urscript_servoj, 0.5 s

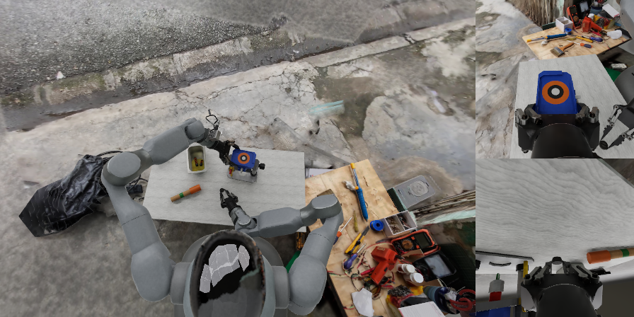R joints 4 63 -88 113 -98 -13 -61, 409 87 277, 69 44 -57, -48 87 9, 22. L joints -44 -58 99 -73 -69 0 53, 543 14 427, -6 -67 -74, -99 12 -2, 81. Camera 61 -6 1553, 39 2 -92, 8 -100 1
servoj([0.0632, 1.0998, -1.5308, 1.9791, -1.7166, -0.2341, -1.0632]) # right
rq_move(196) # right
servoj([-0.7706, -1.0120, 1.7220, -1.2756, -1.2084, -0.0011, 0.9306]) # left
rq_move(41) # left

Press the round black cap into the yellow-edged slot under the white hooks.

servoj([0.0212, 0.8616, -1.5238, 2.0138, -1.7001, -0.4354, -0.7543]) # right
rq_move(255) # right
rq_move(150) # left
